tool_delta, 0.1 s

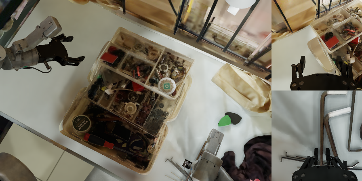R 205 1123 51, 4 100 6, 86 0 -50, 17. L -190 858 396, 68 60 41, 51 1 -86, 69. Camera 1135, 0 96 29, 100 0 0

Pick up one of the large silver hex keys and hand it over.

R500499502500500500498
